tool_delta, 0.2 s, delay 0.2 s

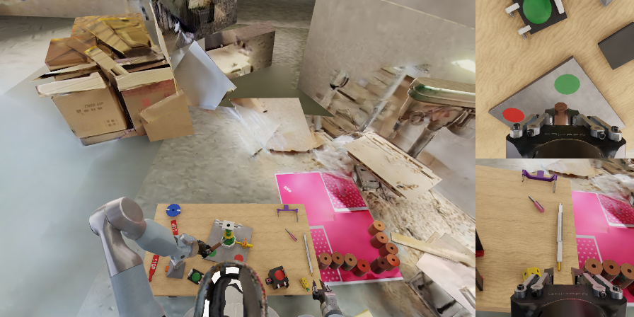R 414 1246 341, 8 67 73, 99 -14 2, 27. L -110 1239 487, 40 86 32, -62 0 78, 20. Camera 1676, 2 74 68, 100 -2 0

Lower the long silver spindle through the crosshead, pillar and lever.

R486500505504498508499 L500500500500500500483
